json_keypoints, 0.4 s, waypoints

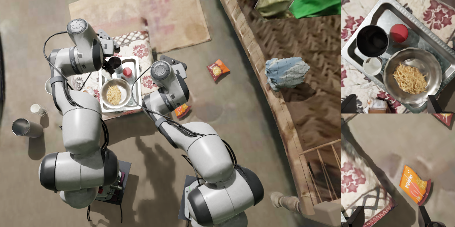R 490 13 370, 20 -5 -98, -21 -98 0, 68. L 500 331 405, 0 -1 -100, -53 -85 1, 88. Camera 126 -71 1461, 20 4 -98, 21 -98 0
{"right": {"points": [465.6, 18.4, 487.0, 499.0, 55.6, 369.5, 480.9, -30.1, 369.8]}, "left": {"points": [500.0, 331.8, 525.4, 470.8, 285.3, 405.7, 528.4, 377.1, 405.1]}}

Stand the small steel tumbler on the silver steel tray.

{"right": {"points": [465.4, 18.2, 487.0, 498.8, 55.4, 369.4, 480.7, -30.4, 369.8]}, "left": {"points": [501.3, 332.4, 525.0, 471.9, 285.7, 405.5, 529.5, 377.5, 404.6]}}
